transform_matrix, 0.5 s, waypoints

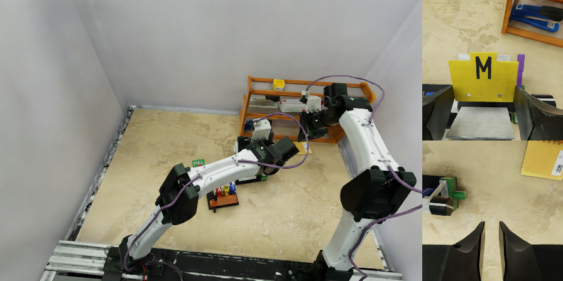R 448 -270 202, 41 24 -88, 31 -94 -11, 17. L 390 -65 182, 86 23 -45, 26 -97 0, 75. Camera -83 53 819, 62 4 -79, 8 -100 2
right matrix: 0.857 0.308 0.414 0.448 0.224 -0.945 0.239 -0.270 0.465 -0.112 -0.878 0.202; gripper: 0.017
left matrix: 0.433 0.262 0.863 0.390 0.121 -0.965 0.232 -0.065 0.893 0.004 -0.449 0.182; gripper: 0.075

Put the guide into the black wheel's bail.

right gripper: 0.018
left matrix: 0.436 0.260 0.861 0.390 0.112 -0.965 0.235 -0.063 0.893 -0.006 -0.450 0.181; gripper: 0.060
